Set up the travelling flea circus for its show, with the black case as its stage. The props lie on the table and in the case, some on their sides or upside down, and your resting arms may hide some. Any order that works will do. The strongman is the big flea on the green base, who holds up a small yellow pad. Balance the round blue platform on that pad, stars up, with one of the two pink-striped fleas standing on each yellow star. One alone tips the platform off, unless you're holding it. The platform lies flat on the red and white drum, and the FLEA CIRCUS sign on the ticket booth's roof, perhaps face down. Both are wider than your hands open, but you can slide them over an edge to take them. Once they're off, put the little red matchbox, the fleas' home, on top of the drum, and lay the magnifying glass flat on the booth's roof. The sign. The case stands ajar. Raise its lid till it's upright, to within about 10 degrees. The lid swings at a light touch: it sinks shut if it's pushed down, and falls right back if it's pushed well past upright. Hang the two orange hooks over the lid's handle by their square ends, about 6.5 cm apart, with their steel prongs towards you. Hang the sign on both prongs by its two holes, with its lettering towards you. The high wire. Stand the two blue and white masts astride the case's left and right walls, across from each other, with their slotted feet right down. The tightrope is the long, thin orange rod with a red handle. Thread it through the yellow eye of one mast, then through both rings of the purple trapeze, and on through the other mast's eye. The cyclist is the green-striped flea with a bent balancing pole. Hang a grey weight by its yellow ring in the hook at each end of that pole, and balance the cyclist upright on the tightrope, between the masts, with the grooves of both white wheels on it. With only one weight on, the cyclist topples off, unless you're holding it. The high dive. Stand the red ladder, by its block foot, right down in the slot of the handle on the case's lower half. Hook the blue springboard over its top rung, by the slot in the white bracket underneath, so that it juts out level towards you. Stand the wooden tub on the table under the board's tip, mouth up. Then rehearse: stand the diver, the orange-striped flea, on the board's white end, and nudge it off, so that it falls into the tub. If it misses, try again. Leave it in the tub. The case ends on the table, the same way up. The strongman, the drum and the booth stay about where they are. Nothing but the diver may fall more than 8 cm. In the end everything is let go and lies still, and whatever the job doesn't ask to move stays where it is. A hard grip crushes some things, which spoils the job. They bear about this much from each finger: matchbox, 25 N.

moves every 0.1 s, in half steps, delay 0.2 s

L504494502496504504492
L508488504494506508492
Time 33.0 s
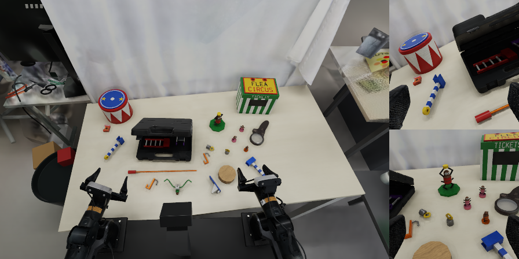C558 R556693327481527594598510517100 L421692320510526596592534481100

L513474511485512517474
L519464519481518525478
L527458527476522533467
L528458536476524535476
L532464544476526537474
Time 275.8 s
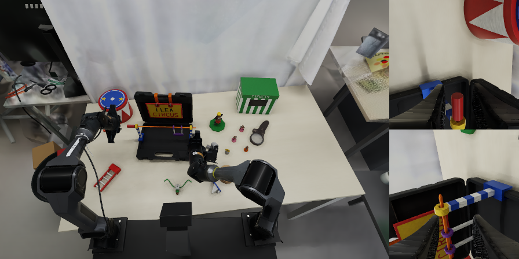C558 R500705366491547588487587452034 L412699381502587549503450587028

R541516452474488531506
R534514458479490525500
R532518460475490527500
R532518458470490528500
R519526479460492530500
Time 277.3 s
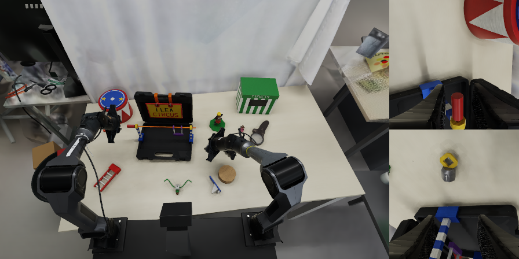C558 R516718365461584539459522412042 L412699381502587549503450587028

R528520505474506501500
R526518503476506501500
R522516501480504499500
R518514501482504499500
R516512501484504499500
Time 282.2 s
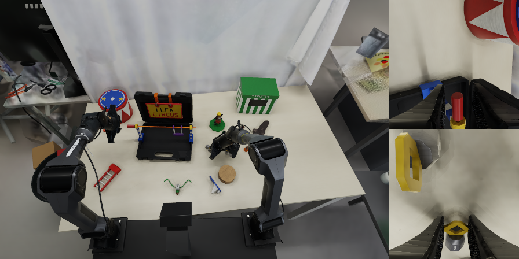C558 R521738370463591517454498411023 L412699381502587549503451587028

R498452502 L538478432499520510500
R498446500 L540474426501524512500
R494454500506492498490 L540476424499524512507
R492464500510488497490 L540476422499526512507
R488470501514484497490 L542478420499526512500
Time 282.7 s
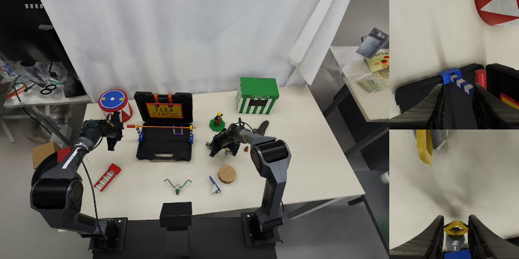C558 R521732371463591519454500411023 L417697370502588548515453587030

R492478502512486497490 L531482442501520510500
R490482503516482497490 L529484441499518510500
R490486505518480495490 L532482434499520510500
R488488507524476493490 L538480422499522512500
R490490505518484495490 L527484441500516508500
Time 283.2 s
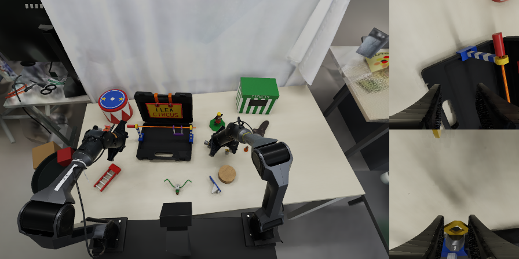C558 R519728371463590522463507407023 L425693356503588547532455584035

R490490505520482495490 L531488444499518510500
R488488505522480493490 L539492438499522510500
R488486505524478493490 L539494436499524512500
R486484507529476490490 L547508442499528514500
R485484509533472488490 L555520449499534518500
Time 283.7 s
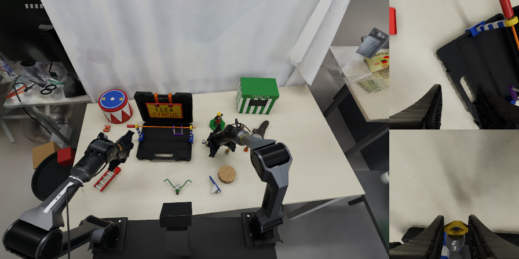C558 R516728373463588529477521405023 L433691343504589545547459578035

R490486507525480489490 L542518466499526514500
R492484508527478489490 L544522470499528514500
R492484508529476486490 L554528469499532516500
R496486506525480487490 L543528474499526514500
R496484506527480485490 L545532474497528514500
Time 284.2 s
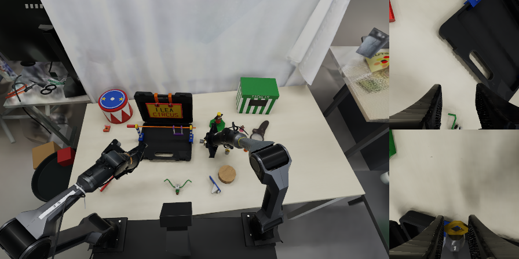C558 R513726374463585537495538408023 L443694334504590544567465566035

R496482506529478484490 L554536473497534516500
R496484506525482487490 L545530478499528514500
R498482506525480485490 L551532477499530514500
R498482506529478482490 L558536473499534516500
R500484504523482483490 L547528476499528512500
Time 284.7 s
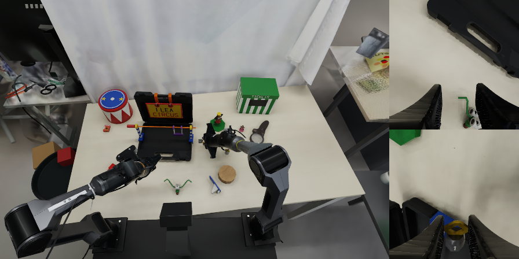C558 R512725375465582546513552416023 L452700329503591541582475551035

R500482504525480481490 L551530475499530512500
R502482504527478477490 L558534471499534514500
R502482504525482481490 L547528478499528512500
R504482504527480477490 L553528477499530512500
R504478504529478474490 L563528475499534514500
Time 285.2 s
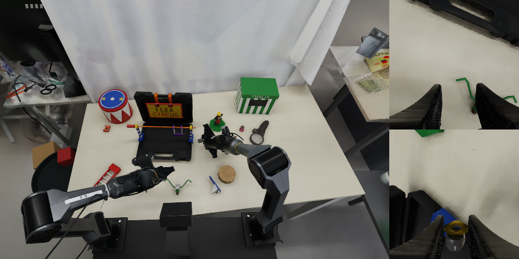C558 R512724376468579553530561427023 L462707323502592539594485532035

R504480502523482477490 L555520481499530510500
R506478502523484475490 L559524479499532512500
R508478502526482471490 L566528473499536514500
R508482502521486477490 L551520479501530510500
R510482501523484475490 L541514484502524508500
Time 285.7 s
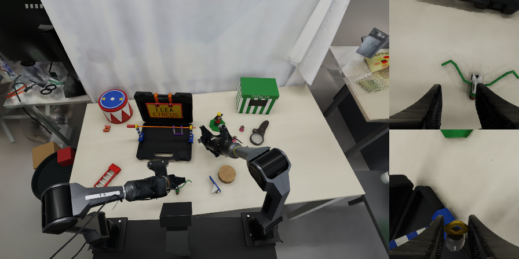C558 R512722376472574560549565442023 L472714318500593537599496513035

R512480501526484469490 L537512488502520506500
R514478499528480461490 L530508492500516504500
R516474499530478458490 L520502495500510500500
R520474497528480459490 L512498499
R522474497526480457490 L510498499
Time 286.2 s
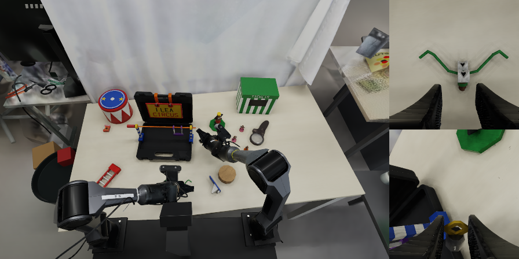C558 R513720376478570568568561460023 L478718315499593536600502498035

R522476495526482457490 L510498499
R524478495524482455490 L510498499
R522486493524482455490 L508498498
R520494495524482455490 L506498500
R516504495526482457490
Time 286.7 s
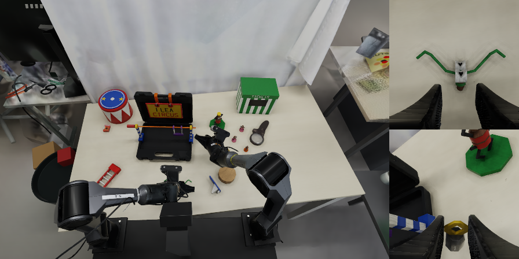C558 R516717375487564576588543479023 L479718315500593537600502497035

R512514495526480455490
R510520493526480455490
R508518494526480457490
R506516494524480461490
R506514496522482463490
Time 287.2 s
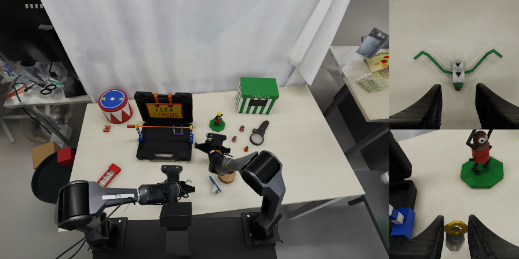C558 R519720373494554584598517496023 L480717315500593537600501496035

R504514496517484473490
R502514498513488481490
R500508498511492489490
R498508498508496494490
R498508498506496496490
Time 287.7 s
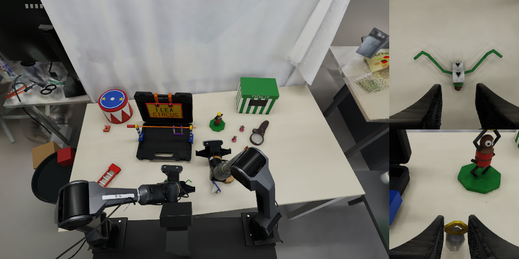C558 R521724373496546589600497506023 L480717315500593537600501496035

R500510500
R500506500
R500504500
R500504500
hold
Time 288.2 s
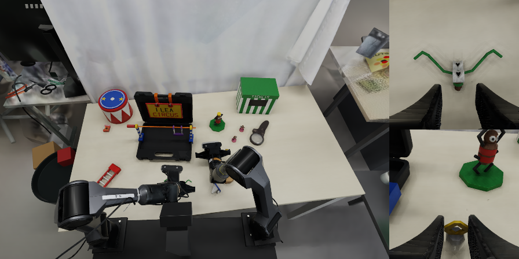C558 R520727373496545589600494508023 L480717315500593537600501496035

hold
R500494500
R500494500
R500496500
hold
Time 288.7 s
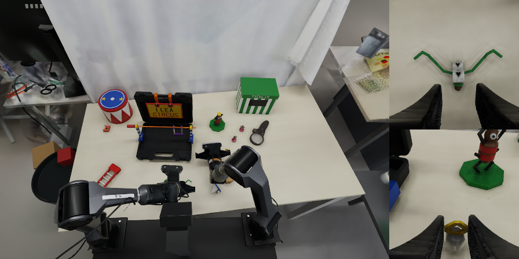C558 R520728373496544589600494508023 L480717315500593537600501496035

hold
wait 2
R502504500
R500508500500500496490
R500516500
R500522502502500494490
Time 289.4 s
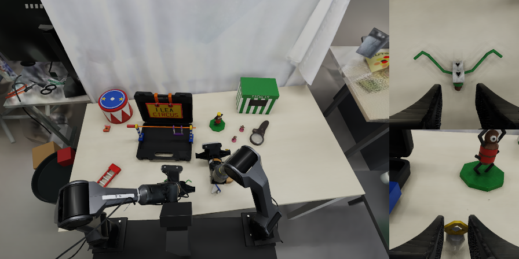C558 R520728373495544590599494508023 L480717315500593537600501496035

R498518502
R494512504
R492504504
R492504504
R492504504500500502514
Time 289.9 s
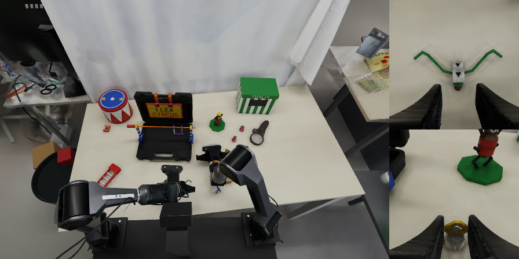C558 R522731372497543590599490508023 L480717315500593537600501496035

R492502502
R492502502
R492500504500498502492
R494502502500500502491
R496502502498500500495
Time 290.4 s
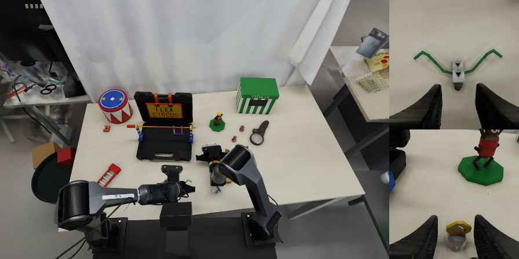C558 R521732372497542591599490508034 L480717315500593537600501496035

hold
hold
hold
R502500500500500500508
R502500500500500500508
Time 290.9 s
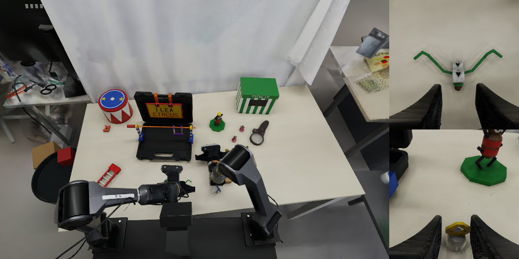C558 R520732373496543590599491509028 L480717315500593537600501496035

R502498500500500500505
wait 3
R502498496
R500496492
R501492480
R504488470
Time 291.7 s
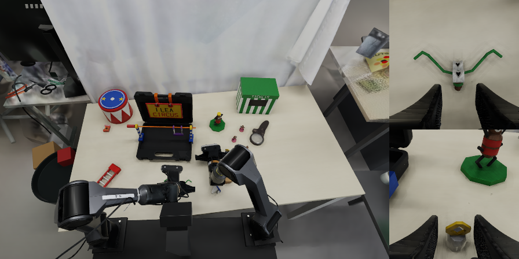C558 R520732373496543590599492509035 L480717315500593537600501496035

R506488466
R508488470
R507488476
R507488480
R507490482
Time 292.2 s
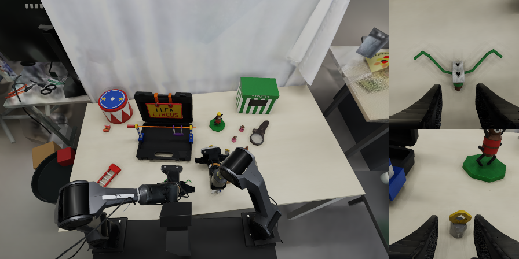C558 R520730368495544590599491510035 L480717315500593537600501496035

R507490482
R507490484
R507492488
R506492492
R506494496
